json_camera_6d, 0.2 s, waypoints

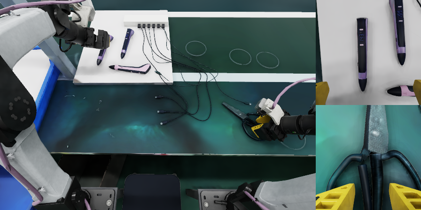R 367 74 571, -38 12 92, 64 -68 36, 38. L -248 -248 595, 12 -20 97, 98 16 -9, 93. Camera 563, 0 -45 -89
{"right": {"position": [0.367, 0.074, 0.571], "rotation": [-0.661, -0.728, -0.183, 0.645, -0.675, 0.358], "gripper": 0.038}, "left": {"position": [-0.248, -0.248, 0.595], "rotation": [0.134, -0.968, -0.212, 0.984, 0.155, -0.089], "gripper": 0.093}}

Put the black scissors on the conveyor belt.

{"right": {"position": [0.367, 0.074, 0.571], "rotation": [-0.661, -0.728, -0.181, 0.645, -0.675, 0.359], "gripper": 0.039}, "left": {"position": [-0.250, -0.247, 0.597], "rotation": [0.129, -0.970, -0.205, 0.985, 0.149, -0.085], "gripper": 0.094}}
